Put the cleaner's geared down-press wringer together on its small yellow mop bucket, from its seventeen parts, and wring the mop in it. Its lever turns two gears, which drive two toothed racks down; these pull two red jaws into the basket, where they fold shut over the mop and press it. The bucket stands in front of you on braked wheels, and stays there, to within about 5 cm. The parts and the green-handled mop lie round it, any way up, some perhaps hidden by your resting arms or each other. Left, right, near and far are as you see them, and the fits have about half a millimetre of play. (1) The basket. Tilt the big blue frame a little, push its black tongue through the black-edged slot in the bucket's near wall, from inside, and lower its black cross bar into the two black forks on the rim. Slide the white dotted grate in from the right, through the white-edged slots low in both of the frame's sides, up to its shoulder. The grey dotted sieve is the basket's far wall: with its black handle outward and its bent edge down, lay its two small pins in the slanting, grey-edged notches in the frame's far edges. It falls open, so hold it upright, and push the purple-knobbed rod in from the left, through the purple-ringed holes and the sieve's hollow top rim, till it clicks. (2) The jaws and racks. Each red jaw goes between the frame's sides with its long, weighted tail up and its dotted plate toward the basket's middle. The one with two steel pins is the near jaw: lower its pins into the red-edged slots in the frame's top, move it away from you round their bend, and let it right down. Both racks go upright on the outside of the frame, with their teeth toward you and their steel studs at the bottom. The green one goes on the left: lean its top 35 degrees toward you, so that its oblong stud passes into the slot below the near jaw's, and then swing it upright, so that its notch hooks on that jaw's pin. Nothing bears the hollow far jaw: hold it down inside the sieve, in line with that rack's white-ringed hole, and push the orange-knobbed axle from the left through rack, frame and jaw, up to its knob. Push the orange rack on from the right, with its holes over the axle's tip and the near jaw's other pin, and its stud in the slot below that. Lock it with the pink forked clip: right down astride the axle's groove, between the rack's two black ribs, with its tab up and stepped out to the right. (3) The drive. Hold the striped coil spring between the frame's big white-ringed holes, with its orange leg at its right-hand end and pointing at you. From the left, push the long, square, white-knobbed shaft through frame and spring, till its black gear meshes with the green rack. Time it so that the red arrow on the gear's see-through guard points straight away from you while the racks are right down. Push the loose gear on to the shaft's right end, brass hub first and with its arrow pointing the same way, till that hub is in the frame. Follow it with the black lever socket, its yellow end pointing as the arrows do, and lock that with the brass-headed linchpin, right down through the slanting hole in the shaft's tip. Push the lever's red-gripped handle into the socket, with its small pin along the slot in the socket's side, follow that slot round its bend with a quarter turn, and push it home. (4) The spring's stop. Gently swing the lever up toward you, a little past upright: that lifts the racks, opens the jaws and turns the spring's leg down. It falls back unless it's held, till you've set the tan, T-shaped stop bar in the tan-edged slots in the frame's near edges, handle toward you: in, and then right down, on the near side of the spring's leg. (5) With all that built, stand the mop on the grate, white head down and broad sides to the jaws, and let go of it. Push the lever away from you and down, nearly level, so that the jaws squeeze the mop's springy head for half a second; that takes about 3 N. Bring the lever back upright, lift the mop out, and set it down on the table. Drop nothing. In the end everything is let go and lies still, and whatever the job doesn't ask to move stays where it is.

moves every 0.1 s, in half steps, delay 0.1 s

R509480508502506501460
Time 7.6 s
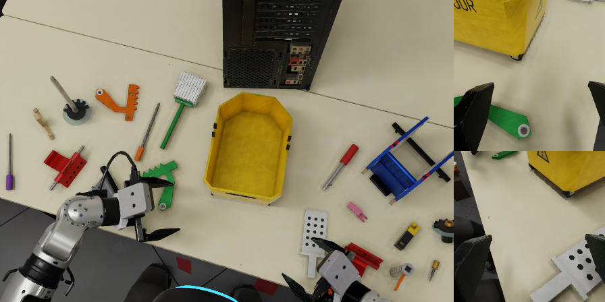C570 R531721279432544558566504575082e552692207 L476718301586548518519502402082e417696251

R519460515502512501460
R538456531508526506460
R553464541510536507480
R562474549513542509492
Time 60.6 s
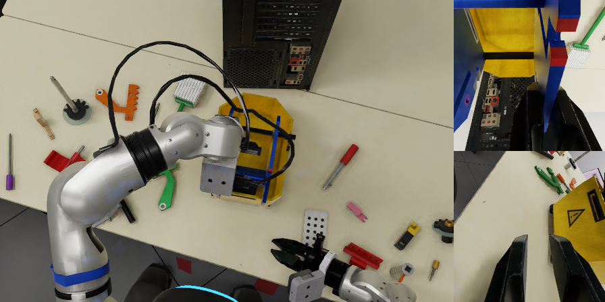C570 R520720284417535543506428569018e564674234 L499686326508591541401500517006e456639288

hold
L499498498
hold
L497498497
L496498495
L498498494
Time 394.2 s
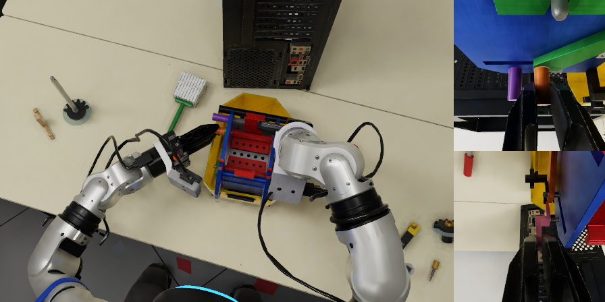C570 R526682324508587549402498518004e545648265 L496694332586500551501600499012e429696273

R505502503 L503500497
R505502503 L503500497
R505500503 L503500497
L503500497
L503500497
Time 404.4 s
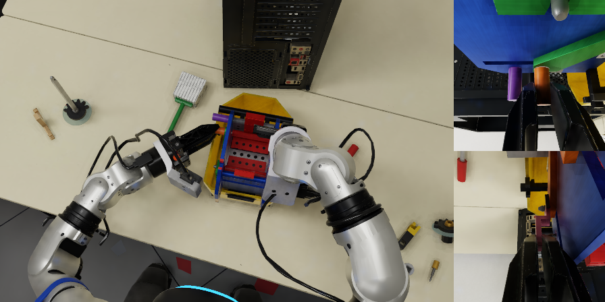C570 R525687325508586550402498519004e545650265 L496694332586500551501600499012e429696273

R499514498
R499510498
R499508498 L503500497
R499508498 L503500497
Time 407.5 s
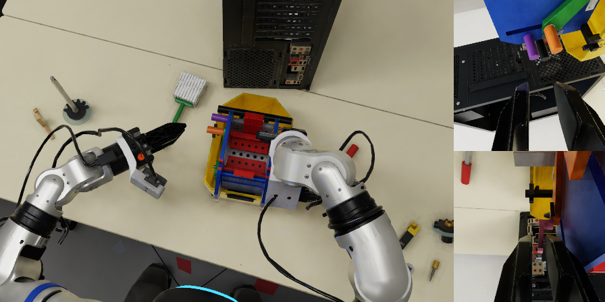C570 R526687323510587548402501518017e546650264 L481687329585515550479597507021e417684269

R488468489502500506519 L488490510
R482482495502496506500 L488492510
R509498489505500511500 L492494509
R530508481509504516500 L495496504
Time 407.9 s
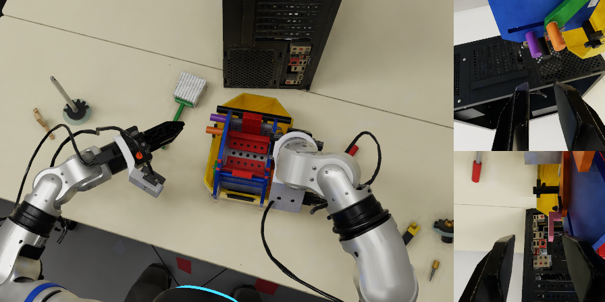C570 R527684321510587548402501520041e548649262 L481686329585515551479598507021e417683269

R551518473511510518500 L497498503
R568516475514516513500
R562512476513516511500
R556512472512514507500
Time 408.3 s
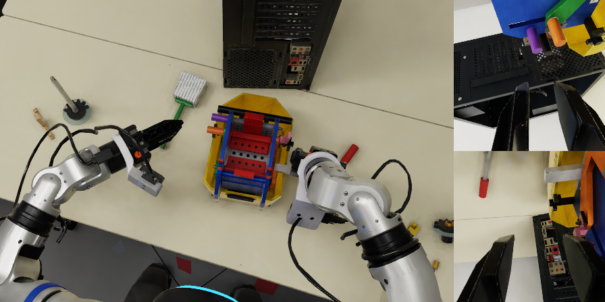C570 R536689315503586551404489524042e557652253 L480686330585514551479598507021e417683269

R558514463511516503500
R561514460509516502500
R554514456508516500500
R555516453508516498500
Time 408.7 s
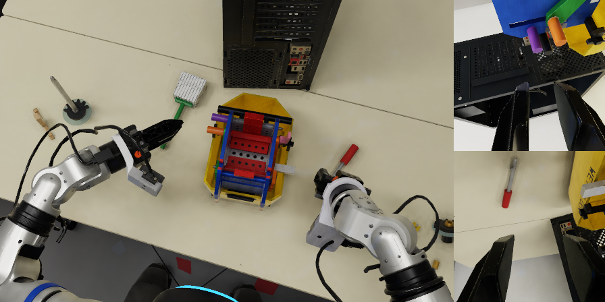C570 R545694308505584554406485532042e562654242 L480686330584514552479598507021e417683269

R553516452507516496500
R553518452507516494500
R552522448506516492500
R551524446504516491500
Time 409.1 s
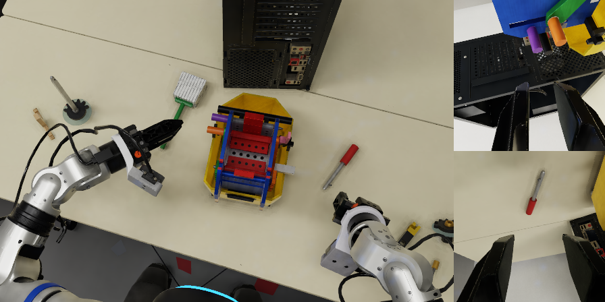C570 R554698298510583555409485539042e564652230 L480686330584514552479598507021e417683269

R551526446504514491500
R553530443501514489500
R554532441501514489500
R550532442501514487500
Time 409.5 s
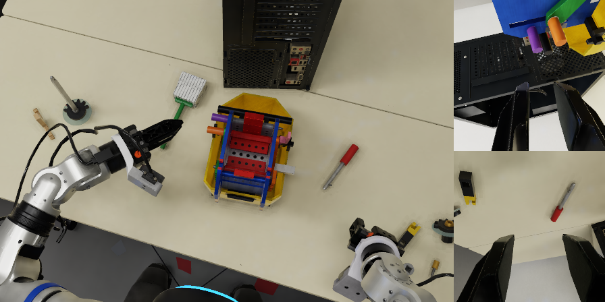C570 R561703288517582555412488545042e562649221 L480686330584514552479598507021e417683269

R553534439502514485500
R551536440500514485500
R550536442500512485500
R545532448500512485500
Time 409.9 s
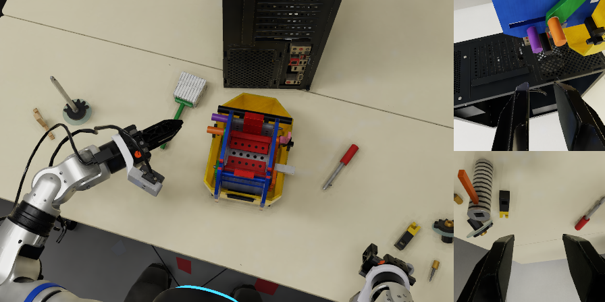C570 R568710278525581554414493551042e560647215 L480686330584514552479598507021e417683269

R544528450500510485500
R540522457501510487500
R531514468499508490500
R525516478498506492500
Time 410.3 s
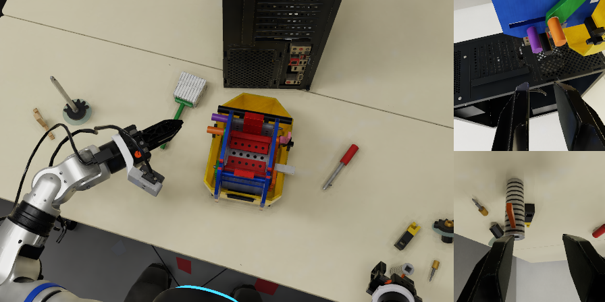C570 R573715272531579554416496554042e559646214 L480686330584514552479598507021e417683269

R522520483496506495500
R523522485496506495500
R525518485498506492500
R525516485498506492500
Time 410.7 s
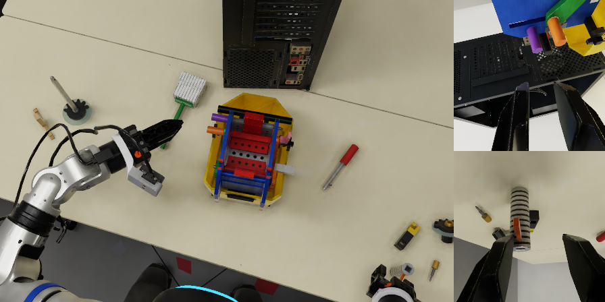C570 R573718271531579553416496554042e560647215 L480686330584514552479598507021e417683269

R523516485498506492500
R523516485496506495500
R521514486496506495500
R521508486496506495500
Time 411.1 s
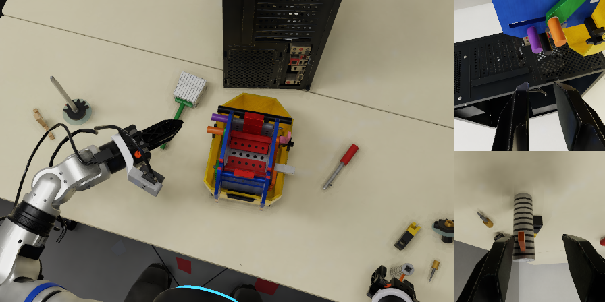C570 R575721271532578554416497554042e561649217 L480686330584514552479598507021e417683269

R517504485496504495500
R517502485496504495500
R515502485496504495500
R517502485496506495500
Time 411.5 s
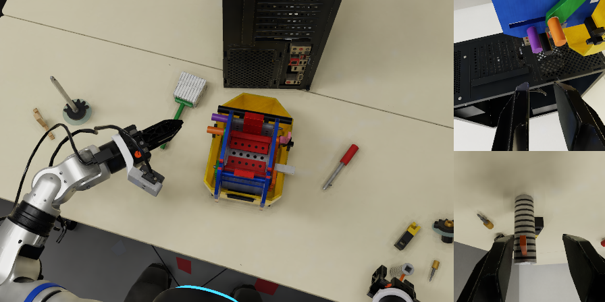C570 R575721271532578553416497555042e561649217 L480686330584514552479598507021e417683269

R513500488496504495500
R509500493
R505500496
R503500497
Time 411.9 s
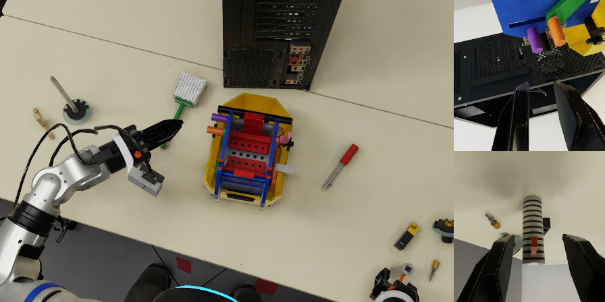C570 R576721270534578552417499556042e561649217 L480686330584514552479598507021e417683269

hold
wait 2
R506512507502498499500
R512522511
R517524516503496497500
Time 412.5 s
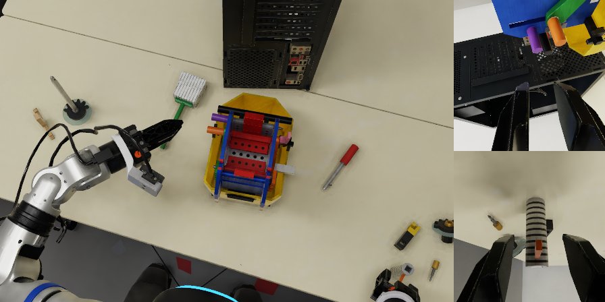C570 R577723270535578552417500556042e562650217 L480686330584514552479598507021e417683269

R515520517
R512516513
R508512512
R507512510
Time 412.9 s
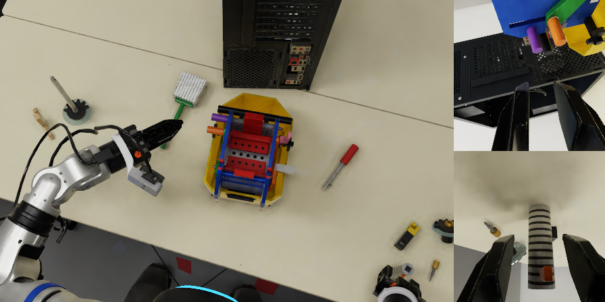C570 R580726272535578553416500554042e563653220 L480686330584514552479598507021e417683269

R505508509
R505508509
R503510512
R501510510
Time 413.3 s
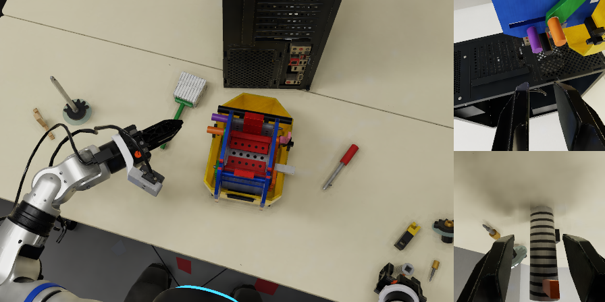C570 R581728273535577553416501554042e564655222 L480686330584514552479598507021e417683269

R502504506
R501500504502502501460
R499500502502502501460
R499500502501502502473
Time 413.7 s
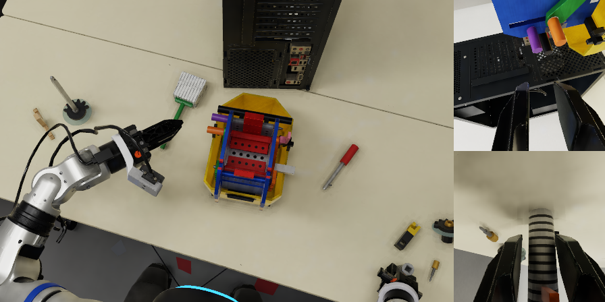C570 R581729274535577553416501554024e564656222 L480686330584514552479598507021e417683269

R499500502501502502480
R497500503501502502480
R499500502501500502480
hold
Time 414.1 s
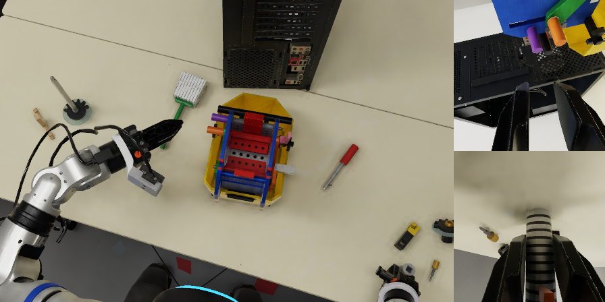C570 R581729274535577553416500555021e564656222 L480686330584514552479598507021e417683269

hold
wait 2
R498470501
R498440501
R472438510505496511490
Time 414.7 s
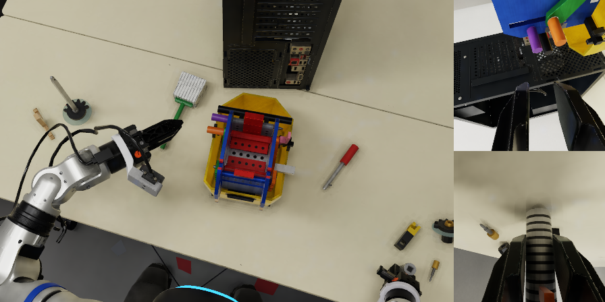C570 R581726274535577553416500555021e564655221 L480686330584514552479598507021e417683269

R441456519508492523490
R438476517509490524490
R435480521511490526490
R428486525512490528490
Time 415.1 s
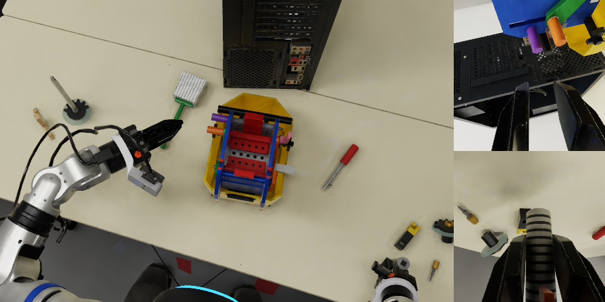C570 R573719276524579557415489551021e561650217 L480686330584514552479598507021e417683269

R436486522511490526490
R436486522512490528490
R428486525513490530490
R436488522511492526490
